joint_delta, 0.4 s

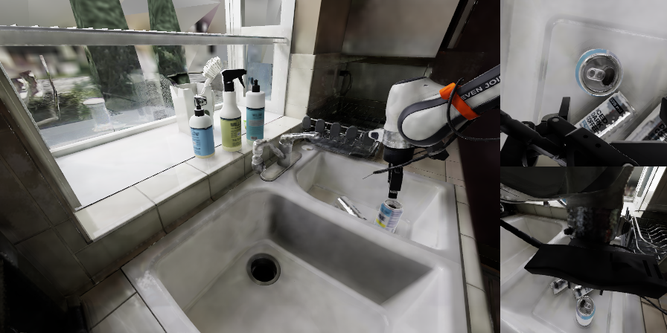R joints -12 -6 -15 -144 -13 130 -32, 359 -213 -15, -18 -5 -98, -23 97 -1, 87. Camera 343 493 400, 58 -62 -52, -73 -69 0

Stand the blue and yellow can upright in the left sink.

R494497500498493505493500
